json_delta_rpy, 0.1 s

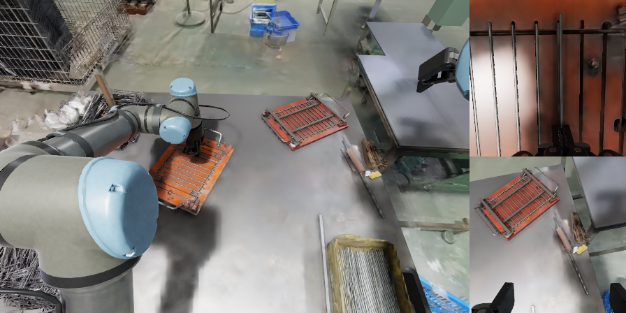R 544 -421 485, 47 -9 -88, -19 -98 0, 88. L 715 132 29, 0 0 -100, 93 -36 0, 4. Camera 159 -50 768, 60 4 -80, 6 -100 0

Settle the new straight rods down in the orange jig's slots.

{"left": {"grip": 0.00}}
